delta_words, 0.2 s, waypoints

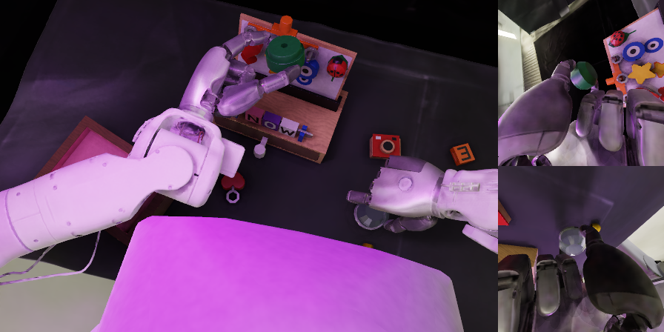R 219 737 136, -1 100 1, 75 1 -66, 52, tips -54 -65 201, -52 -130 200, -26 -77 97, -6 -78 92, 12 -86 82. L 51 548 313, 95 11 29, -31 37 87, 52, tips -52 67 197, -52 134 198, -27 81 94, -5 83 90, 13 89 80. Camera 794, 0 96 28, 100 0 0

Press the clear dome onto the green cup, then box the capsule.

R left 21 up 60 away 2 tipaway 8 ccw 4 tipleft 7 close 43 L right 0 tipaway 0 close 44t500500500i500500500m500500500
